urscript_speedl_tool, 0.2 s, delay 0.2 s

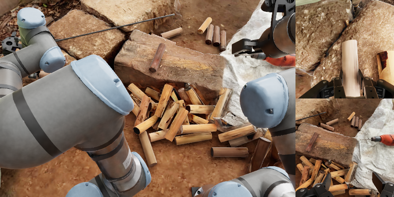R 302 481 415, -1 88 47, 100 1 0, 87. L -449 743 519, -34 94 -1, -1 0 100, 33. Camera 903, 1 88 48, 100 -1 0

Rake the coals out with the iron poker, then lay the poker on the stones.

speedl(in_tool([0.000, 0.000, 0.000, 0.00, 0.00, 0.00]), a=5) # right
rq_move(1) # right
speedl(in_tool([-0.037, 0.089, -0.140, 0.04, 0.14, -0.11]), a=5) # left
rq_move(91) # left
